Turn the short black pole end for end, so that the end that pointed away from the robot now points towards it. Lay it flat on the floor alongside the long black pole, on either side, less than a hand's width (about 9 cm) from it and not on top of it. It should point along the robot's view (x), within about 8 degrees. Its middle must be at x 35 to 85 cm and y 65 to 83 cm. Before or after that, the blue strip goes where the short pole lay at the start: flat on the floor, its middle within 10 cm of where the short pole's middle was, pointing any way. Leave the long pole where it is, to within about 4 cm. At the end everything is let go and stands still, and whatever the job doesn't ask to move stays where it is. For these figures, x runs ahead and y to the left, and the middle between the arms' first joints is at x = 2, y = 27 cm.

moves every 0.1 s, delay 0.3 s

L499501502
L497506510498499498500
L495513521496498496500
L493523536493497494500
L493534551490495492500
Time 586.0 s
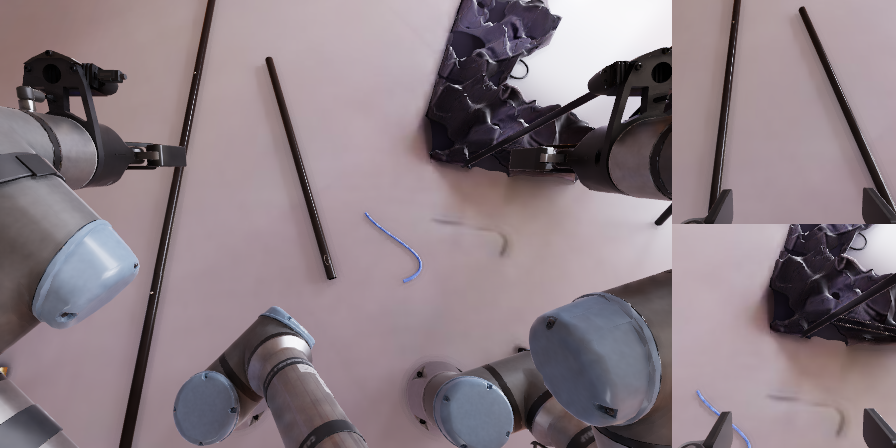C571 R581613319502587549600499497087 L433616322501587548600500499087

L496549567486494491500
L503565580484493491500
L513582591481492492500
L514568573485493494500
L525581576484493496500
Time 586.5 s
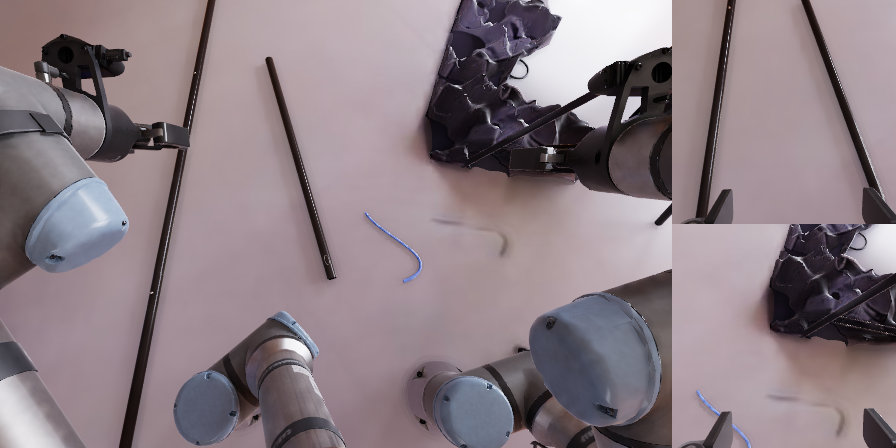C571 R581613319502587549600499497087 L431624334505591541600493503087

L537595578483492497500
L533578561487494498500
L545594564486493500500
L557608562485493501500
L548588548488494502500
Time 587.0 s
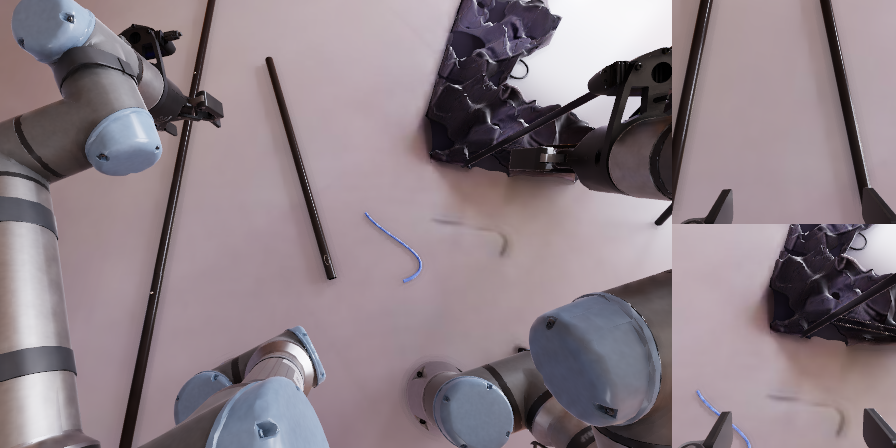C571 R581613319502587549600499497087 L436647357509596525598488512087

L558600546488494503500
L564606539488494504500
L551585529491495504500
L555590524491495505500
L554586518492495505500
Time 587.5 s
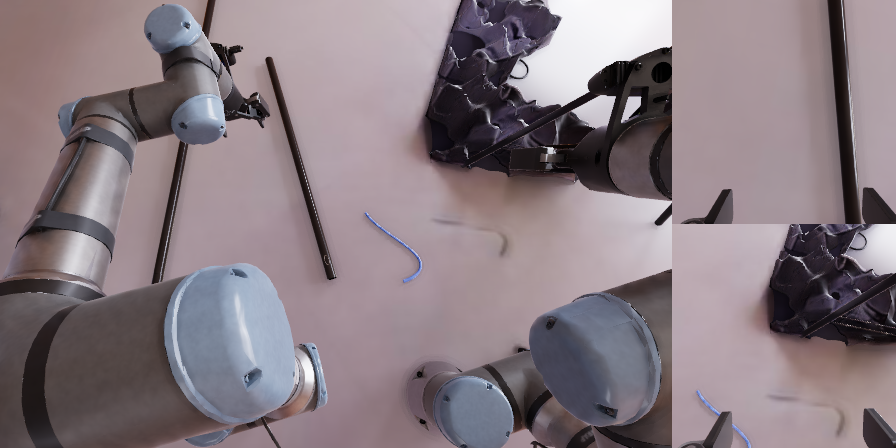C571 R581613319502587549600499497087 L452679376507599511597491521087

L551581513493496505500
L542566509494497504500
L529545505496498503500
L517527503498499502500
L509514502
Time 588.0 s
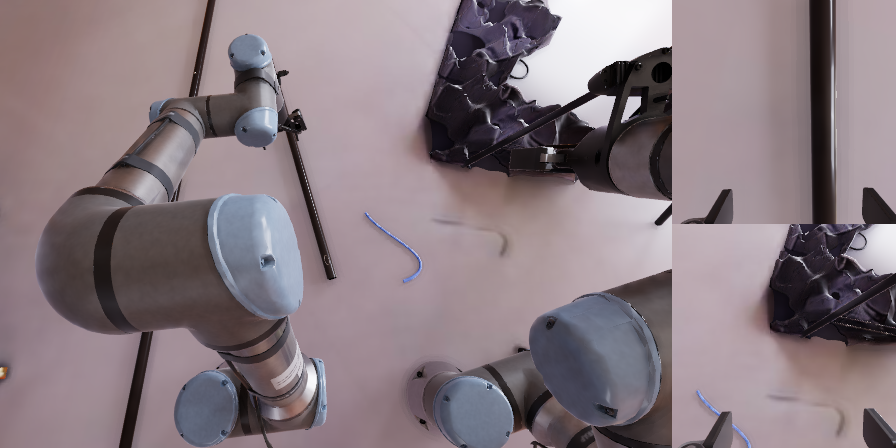C571 R581613319502587549600499497087 L467702382502600503596497526087

L504507501
L502503501
hold
hold
hold
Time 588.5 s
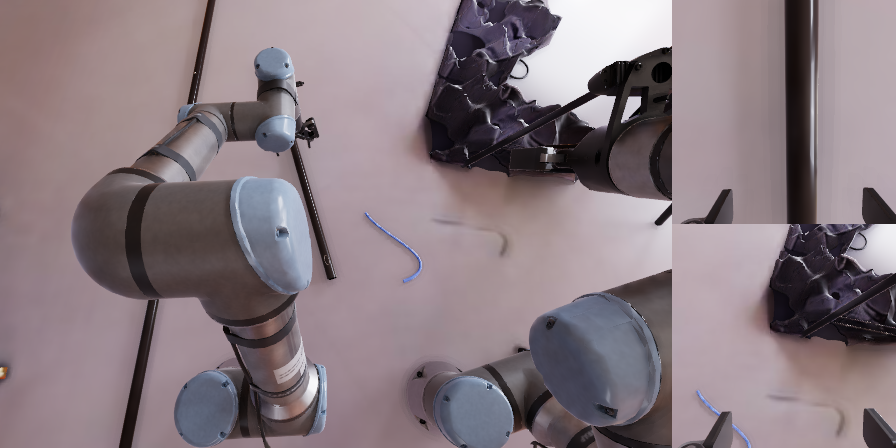C571 R581613319502587549600499497087 L472711383500600500596500527087

L501503501500500500460
L501505501500500500460
L501507501500500500460
L501508500
L501507500500500500473
L501507500500500500489
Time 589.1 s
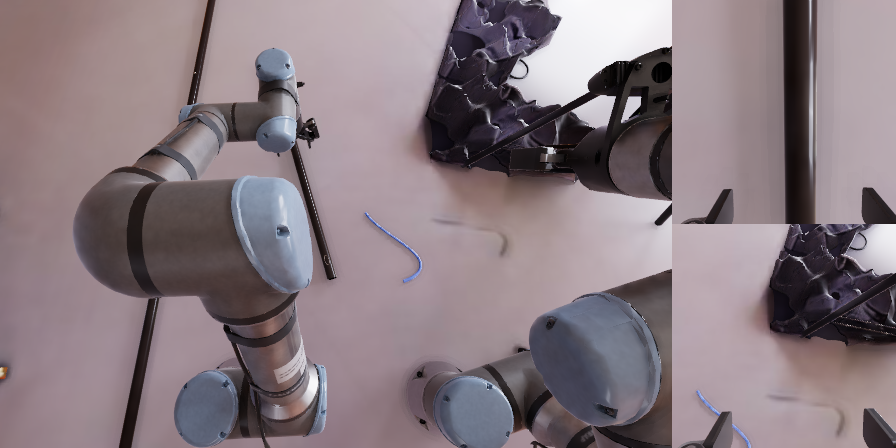C571 R581613319502587549600499497087 L472712383500600500596500527079

L502507499
L502506499
L502506499
L501506499
L501506500
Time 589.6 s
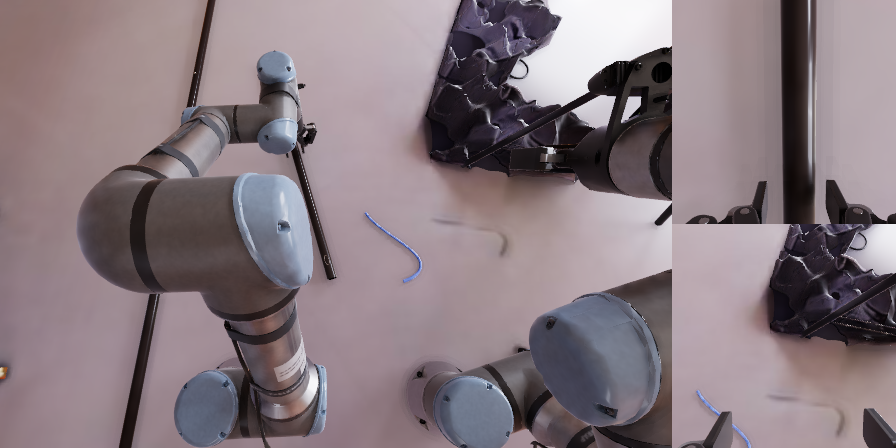C571 R581613319502587549600499497087 L473714383500600500596500527044

L501505500
L501505500
L501505499
L501505499
L501505499
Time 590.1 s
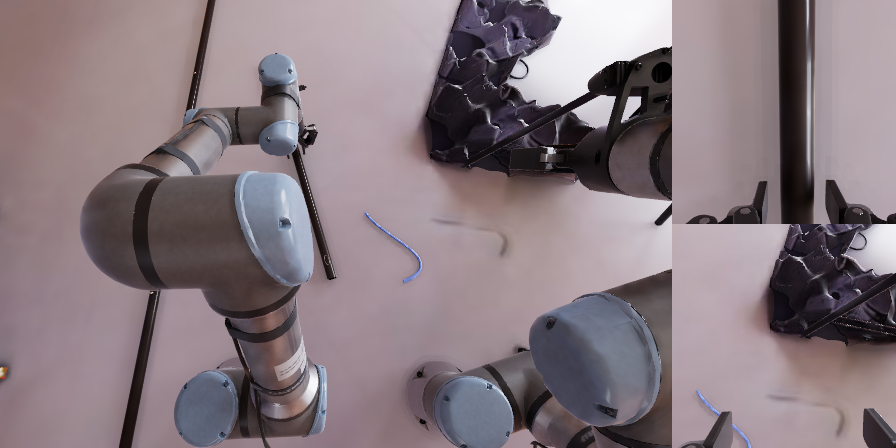C571 R581613319502587549600499497087 L473715383500600500596500527043

L501504499
L500504499
L500504499
L500505499
L500505499
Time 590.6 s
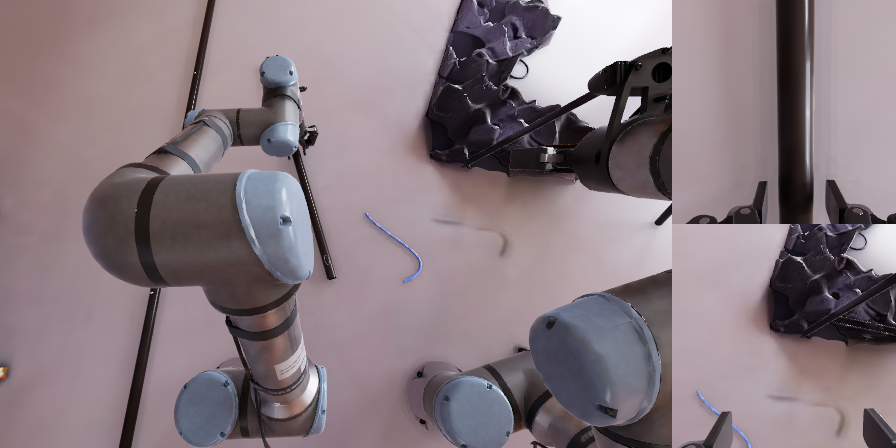C571 R581613319502587549600499497087 L473716383500600500596500527043

L500504499
L500503499
L500502499
hold
hold
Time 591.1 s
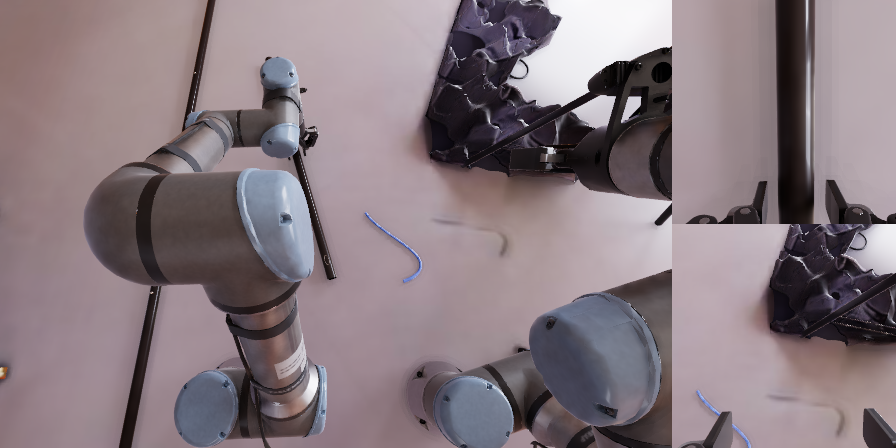C571 R581613319502587549600499497087 L473717383500600500596500527043

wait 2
L500499500499500500460
L500498501500500500460
L500498501500500500460
L500498501
L500484501500500500473
L500470501500500500476
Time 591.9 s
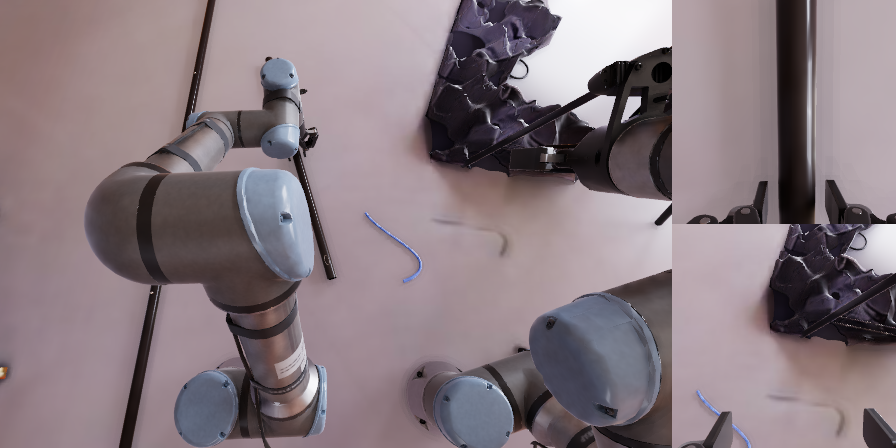C571 R581613319502587549600499497087 L473718383500600500596500527035

L494459501500495500476
L488452502500489500475
L479452502500481500490
L472454502501474500490
L476465502501478500490
